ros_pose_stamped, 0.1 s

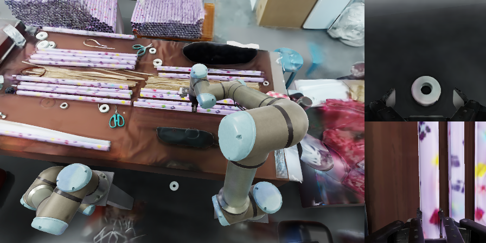R 474 -79 824, 0 0 -100, 100 0 0, 23. L 129 650 75, 66 -21 -72, -30 -95 0, 88. Camera -137 -43 1781, 48 2 -88, 9 -100 2
right_pose: {position: {x: 0.4738, y: -0.0793, z: 0.8237}, orientation: {x: -0.708, y: -0.707, z: 0.000, w: 0.001}}
right_gripper: {position: 0.0234}
left_pose: {position: {x: 0.1291, y: 0.6505, z: 0.0747}, orientation: {x: 0.917, y: -0.143, z: 0.367, w: 0.057}}
left_gripper: {position: 0.0876}

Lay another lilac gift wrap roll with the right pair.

right_pose: {position: {x: 0.4737, y: -0.0793, z: 0.8179}, orientation: {x: -0.708, y: -0.707, z: 0.000, w: 0.002}}
right_gripper: {position: 0.0098}
left_pose: {position: {x: 0.1342, y: 0.6486, z: 0.0715}, orientation: {x: 0.916, y: -0.144, z: 0.371, w: 0.059}}
